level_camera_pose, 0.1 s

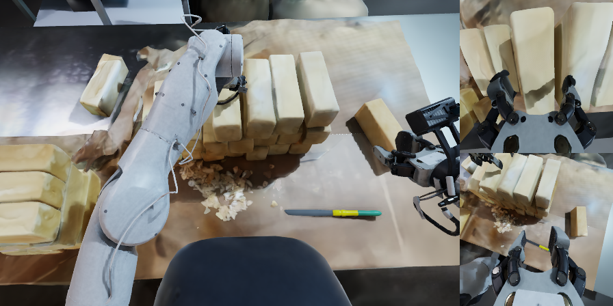R 320 478 220, -29 63 72, 92 -1 38, 48. L -15 608 464, 5 91 41, 100 -5 -1, 99. Camera 922, 0 92 39, 100 0 0
R580619305471563572592499538048 L496652366505591541600495499099

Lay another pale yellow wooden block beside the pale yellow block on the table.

L496657367506591541600494499098
